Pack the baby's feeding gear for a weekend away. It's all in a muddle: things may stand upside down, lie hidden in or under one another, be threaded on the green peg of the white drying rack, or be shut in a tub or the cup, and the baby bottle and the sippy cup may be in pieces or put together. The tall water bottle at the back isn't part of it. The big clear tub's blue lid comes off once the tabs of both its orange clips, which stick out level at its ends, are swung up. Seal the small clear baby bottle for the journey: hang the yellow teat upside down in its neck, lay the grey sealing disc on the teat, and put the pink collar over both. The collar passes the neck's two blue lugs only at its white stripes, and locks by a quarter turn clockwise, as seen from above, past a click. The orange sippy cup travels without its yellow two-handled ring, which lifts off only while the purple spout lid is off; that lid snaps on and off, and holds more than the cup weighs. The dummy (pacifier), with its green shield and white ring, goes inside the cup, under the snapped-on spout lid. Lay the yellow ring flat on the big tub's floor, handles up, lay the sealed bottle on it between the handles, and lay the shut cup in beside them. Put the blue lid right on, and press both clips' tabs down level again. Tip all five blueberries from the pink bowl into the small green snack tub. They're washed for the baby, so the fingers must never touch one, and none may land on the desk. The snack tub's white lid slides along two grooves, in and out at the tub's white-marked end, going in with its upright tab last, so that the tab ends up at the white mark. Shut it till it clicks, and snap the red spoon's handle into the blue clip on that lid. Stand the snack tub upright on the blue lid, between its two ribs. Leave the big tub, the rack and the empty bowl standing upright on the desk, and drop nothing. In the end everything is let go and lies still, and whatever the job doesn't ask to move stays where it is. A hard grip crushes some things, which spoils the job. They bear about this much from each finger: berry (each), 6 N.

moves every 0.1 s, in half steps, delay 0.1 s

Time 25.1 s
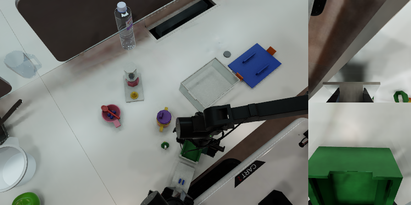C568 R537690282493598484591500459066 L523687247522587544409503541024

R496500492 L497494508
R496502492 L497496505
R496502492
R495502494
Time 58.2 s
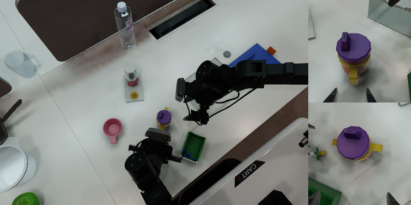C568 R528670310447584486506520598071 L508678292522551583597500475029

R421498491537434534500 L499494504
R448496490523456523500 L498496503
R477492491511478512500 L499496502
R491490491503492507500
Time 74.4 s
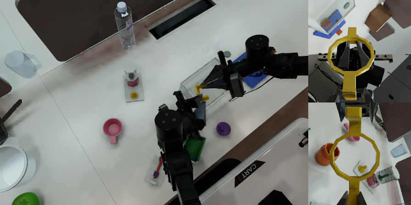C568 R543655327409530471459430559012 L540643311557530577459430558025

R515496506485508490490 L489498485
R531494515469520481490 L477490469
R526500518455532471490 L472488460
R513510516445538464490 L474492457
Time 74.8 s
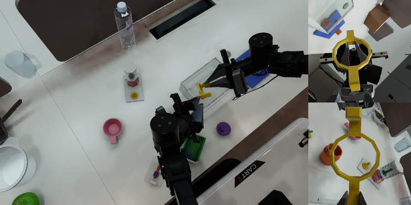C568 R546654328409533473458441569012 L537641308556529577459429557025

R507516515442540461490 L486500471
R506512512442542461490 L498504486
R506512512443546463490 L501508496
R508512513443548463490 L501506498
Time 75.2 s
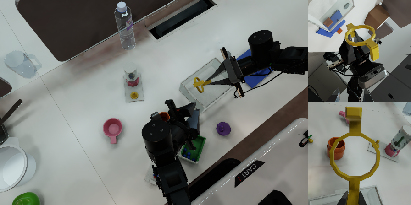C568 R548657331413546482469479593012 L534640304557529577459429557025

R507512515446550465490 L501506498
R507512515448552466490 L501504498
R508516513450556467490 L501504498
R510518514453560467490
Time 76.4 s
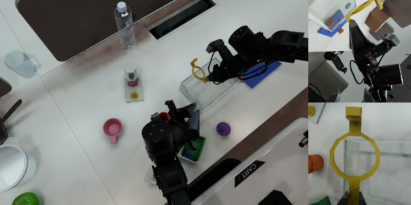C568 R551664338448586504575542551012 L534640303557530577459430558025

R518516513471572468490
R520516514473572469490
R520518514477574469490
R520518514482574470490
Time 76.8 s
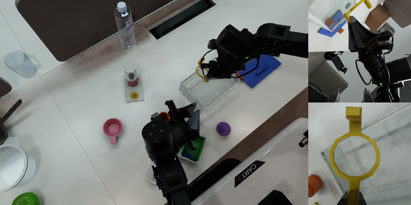C568 R552666340467594505594532507012 L534640303557530577459430558025

R521516512487576469490
R522514513493576468490
R522514513500578468490
R525514513504578466490
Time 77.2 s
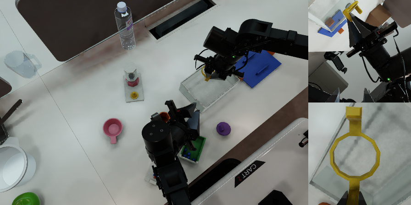C568 R553669343487599508591515461012 L534640303557530577459430558025

R527512514507578466490
R528512512507576466490
R526506508506550475490
R523502502503522485490
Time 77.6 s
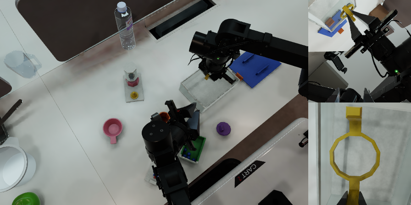C568 R554672345508599510566502425012 L534640303557530577459430558025

R518494503503506492490
R512494504503500495490
R512494504503500495490
R512496504503500495490
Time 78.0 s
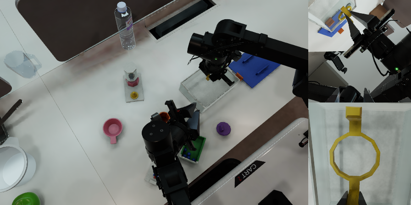C568 R555672345512599509561500421012 L534640303557530577459430558025

R509496504
R506496502
R503496502
hold
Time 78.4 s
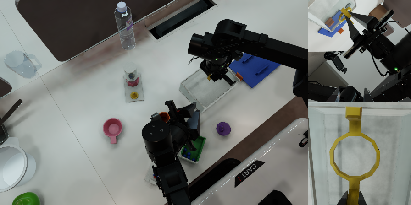C568 R557672345514598511561500421012 L534640303557530577459430558025

hold
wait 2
R501530498501500498490
R503558500502500497490
R494576501
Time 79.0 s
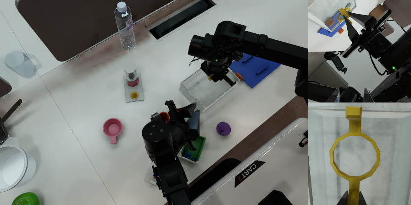C568 R558675345516598511561499421012 L534640303557530577459430558025

R490576503
R489556502
R489540502
R492520501
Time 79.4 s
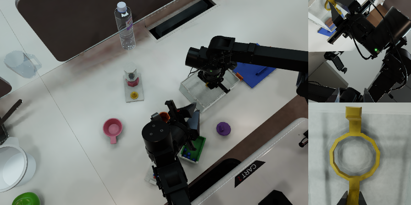C568 R558688345516598511561499421012 L534640303557530577459430558025

R494510501
R497504500
hold
hold
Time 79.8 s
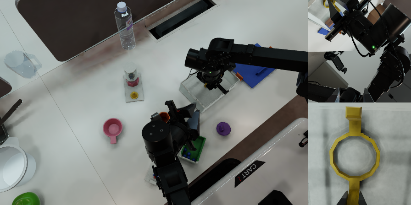C568 R557689346515598512561500421012 L534640303557530577459430558025

hold
hold
R498502499500500500514
R498502499500500500510
R498502499500500500507
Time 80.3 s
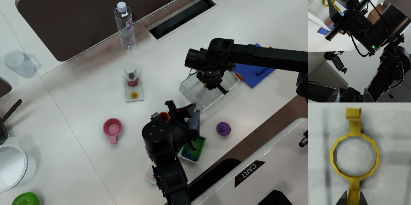C568 R557690346515598512561500421018 L534640303557530577459430558025

hold
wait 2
R500480500 L489522488502502528500
R500460500 L478544475506504558500
R504448498 L467558467506508575500
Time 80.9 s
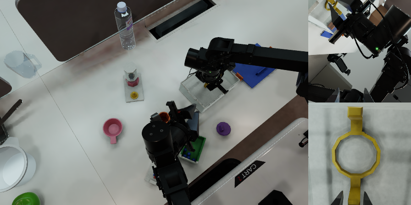C568 R557688346514598512561501421022 L534643302555534576466425558025

R507446497 L465560466505514579500
R507466497 L466560464501520579496
R505484496 L466558464499526578500
R504496498 L466556464496530575500
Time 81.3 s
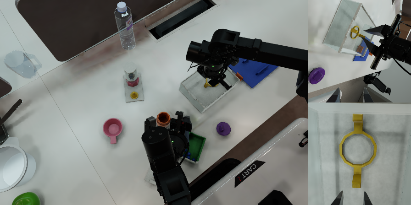C568 R557680346515598512561501421022 L528653296542555573510418556023

R501496498 L468554465493534576500
L468552465492536575500
L469552464490538574500
L471552465488540570500
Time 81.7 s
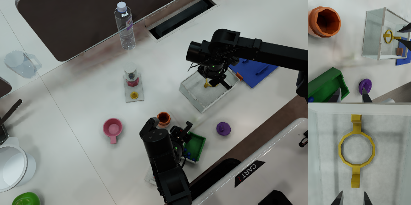C568 R557680346515598512561500421022 L523662290527572564556434551022

L469554464484542567500
L469552464481546565500
L469552464478550563500
L471550465475552560500
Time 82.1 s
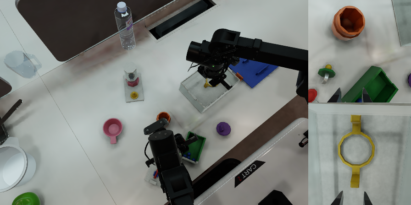C568 R557680345515598512561500421022 L518671285511585552588467535022

L472548463474552558500
L480530473482532539500
L489514485492514519500
L495504494495504507500
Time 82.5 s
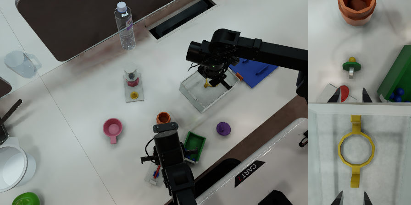C568 R557680345515598512561500421022 L514678280498591541599496512022

L496500495
L496500495
L496500495
L497500498
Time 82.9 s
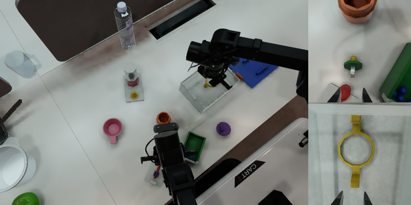C568 R557680345515598512561500421022 L514678280497591540599498511022

hold
hold
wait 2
L501524506
L499548512
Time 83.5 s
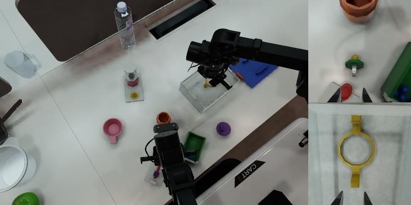C568 R557680345515598512561500421022 L514679280497592540599499511022

L498552513
L497540518
L499530516
L498528513
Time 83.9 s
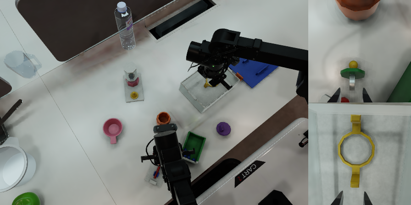C568 R557680345515598512561500421022 L514688281497592538599499511022

L499516509
L499506504
hold
hold
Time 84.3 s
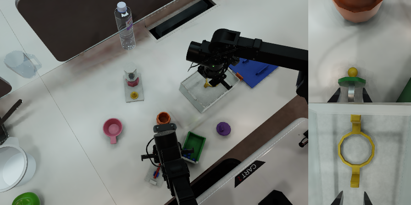C568 R557680345515598512561500421022 L513690282497592539599499511022

hold
L500502500503500500478
L499500502503500500478
L499498502501500498490
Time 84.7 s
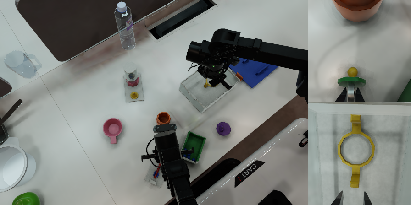C568 R557680345515598512561500421022 L514691282497592540599499511008

L500500500500500500495
L502500501500500500495
L500500500500500500495
L499466502
L499432504498500499495
L500418532482498497495
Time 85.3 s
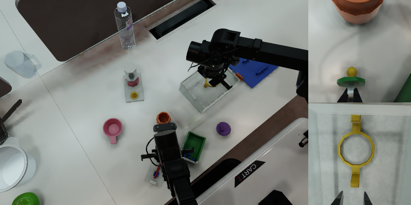C568 R557680345515598512561500421022 L513687283497591540599499511006

L502428553463498494495
L500438563453498494495
L497442559449498496495
L498458555451500497495
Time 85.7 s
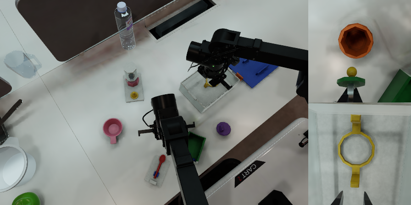C568 R557680345515598512561500421022 L512671298499597524599498511006

L500472549452502498495
L502516518468502500495
L503552492482500502495
L499540487492500501495
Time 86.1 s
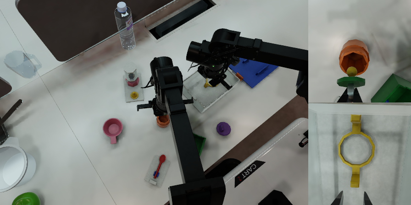C568 R557680345515598512561500421022 L512669307501600502600499510006

L497518500
hold
L498502496
L498502496
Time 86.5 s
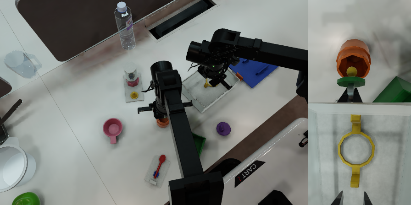C568 R557680345515598512561500421022 L512672307501600500600499510006

L499502494
L498500496
hold
hold
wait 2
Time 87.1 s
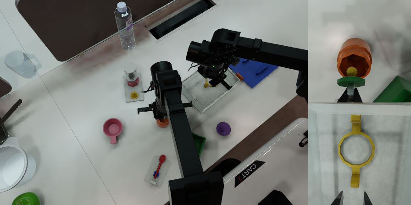C568 R557680345515598512561500421022 L512673306500600500600500510006

hold
L500526500
L500554500500502500495
L499556502
L498542506
L500520507
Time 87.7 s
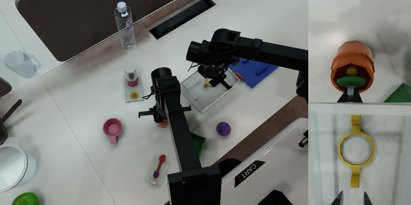C568 R557680345515598512561500421022 L512681305501600499600500510006

L500508507
L499504504
hold
hold
hold
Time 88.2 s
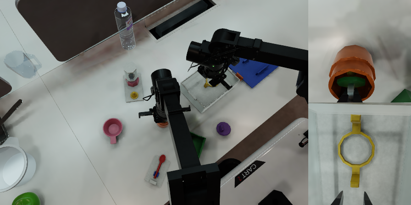C568 R557680345515598512561500421022 L512682306500600499600500510006

hold
hold
hold
L501500498500500500514
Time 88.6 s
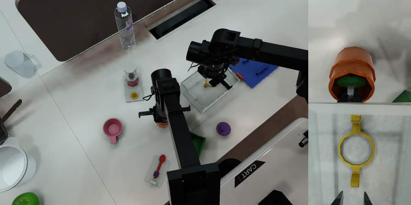C568 R557680345515598512561500421022 L512682306500600500600500509006

L501500498500500500505
hold
hold
hold
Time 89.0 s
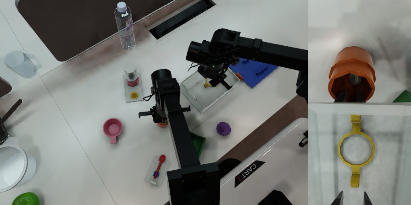C568 R557680345515598512561500421022 L512683306500600499600500509011

hold
hold
R534470507496482502500 L503462500
R568440514492464504500 L504424498500502500500
R581424520491456509500 L550438491497512500517
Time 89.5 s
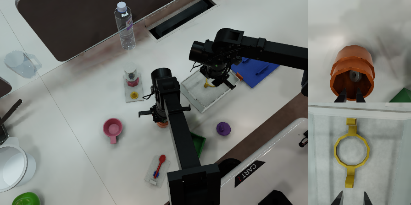C568 R561677345514598511566499425022 L512679307500600500600500509011

R576434521493456507500 L597474480496524499517
R542468510493470503500 L630508479494532498527
R512492501497486500500 L629514480498530499519
R500508497 L625516485501528498526
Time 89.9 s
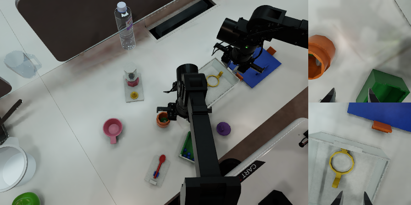C568 R573665348508599509580499439022 L530675304500600498600500492038

R498506499 L623516489503530500517
R497504500 L617516490503528500517
R497504500 L611518488502528501509
R499504502 L604520488500526500505
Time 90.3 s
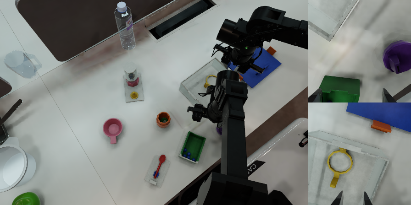C568 R573665348508599509580499440022 L554677301500600499596500472065

L602518491502526501500
L561510496502516501500
L523504499
hold
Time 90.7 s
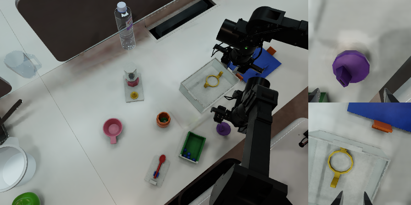C568 R573665348508599509580499441022 L570680299500600499591500458067

hold
hold
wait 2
L500526500
L500550500
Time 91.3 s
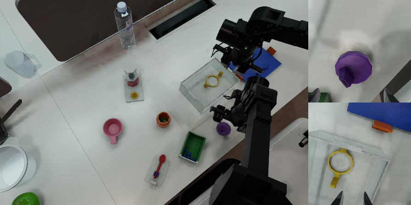C568 R573666348508599509580499441022 L569680299499600500591500458067

L500556503501502498500
L501544506
L503532507
L502532504
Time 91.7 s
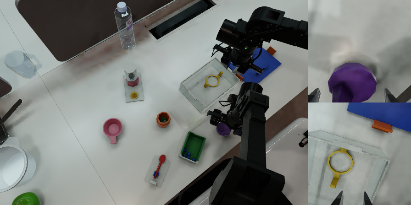C568 R573666348508599509580499441022 L569689299499600499591500459067

L503520502
L502508501
hold
hold
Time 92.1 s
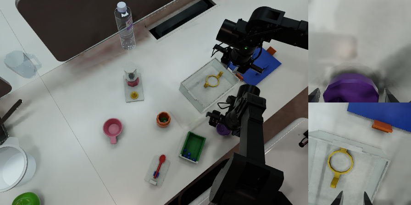C568 R573666348508599509580499441022 L569693299499600500591500459067

hold
hold
hold
hold
hold
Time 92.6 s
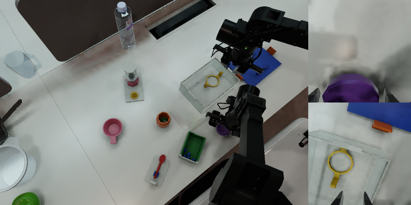C568 R573666348508599509580499441022 L569693299499600500591500458067

L502498501500500500471
L502498501500500500471
L500498500500500500482
L500498500500500500487
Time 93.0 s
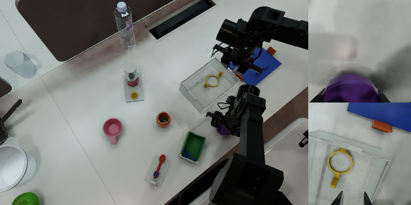C568 R573666348508599509580499441022 L569693299500600500591500458052

L500500500500500500487
L500500500500500500487
L494464501500498500490
L487428501
L444428507500484500490
L403450510497474500490
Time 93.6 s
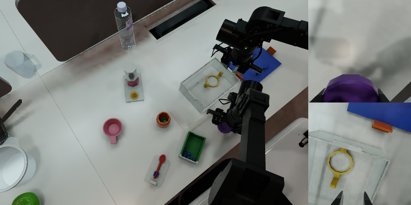C568 R573666348508599509580499441022 L567685300500600501592500460052

L377466511496468502490
L379466513497470500490
L388464514500472500490
L388466514500472500490
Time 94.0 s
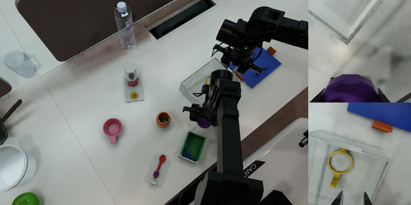C568 R573666348508599509580499441022 L545677303500600500598500480052

L385466514499474502490
L385466514497474500490
L392482512497476500490
L399498508496478499490
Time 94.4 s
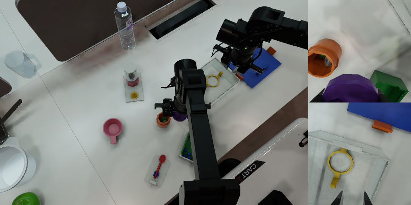C568 R573666348508599509580499441022 L523670307500600501600500498052

L441534505496488499490
L479564502
L502552504
L501522508
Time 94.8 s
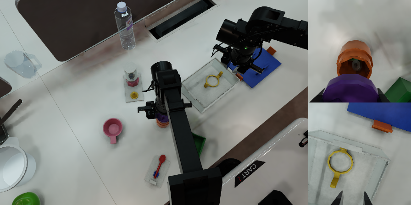C568 R573666348508599509580499441022 L512675307500600498600500507052

L501504506
L500504503
L500504503
hold
hold
